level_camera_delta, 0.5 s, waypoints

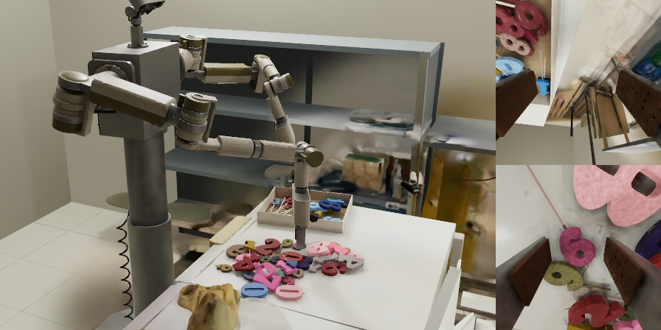R 164 856 1652, 1 100 -1, -2 -1 -100, 52. L 185 744 2074, 37 93 -2, 5 0 100, 79. Camera 882, 0 34 94, 100 0 0

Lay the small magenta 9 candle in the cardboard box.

R499510500500500500499 L500500500500500500499
